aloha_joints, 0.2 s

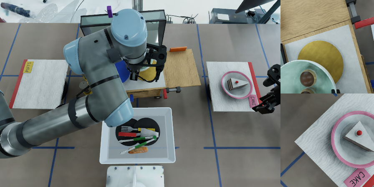R joints 53 -104 129 -80 121 5, 344 -516 212, 0 0 -100, 68 -73 0, 56. L joints -34 -148 -94 -76 -103 32, 492 -22 254, 22 -4 -97, -96 18 -22, 4. Camera 177 -26 811, 35 -1 -94, -2 -100 0
[-0.599, -2.590, -1.642, -1.326, -1.790, 0.563, 0.04, 0.931, -1.813, 2.256, -1.401, 2.104, 0.090, 0.64]

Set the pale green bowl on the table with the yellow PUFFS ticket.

[-0.669, -2.341, -1.941, -1.264, -1.840, 0.609, 0.00, 0.931, -1.813, 2.256, -1.401, 2.104, 0.090, 0.64]
